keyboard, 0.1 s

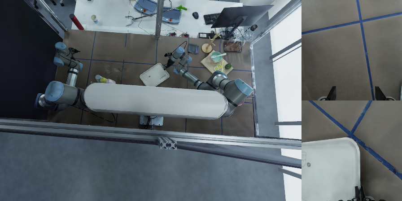R 179 1540 667, -44 85 -30, 69 53 49, 5. L -794 1388 639, -7 99 -13, 97 3 -25, 77. Camera 1581, 1 98 18, 100 -1 0

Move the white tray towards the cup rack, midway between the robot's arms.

R> x5 L> x1
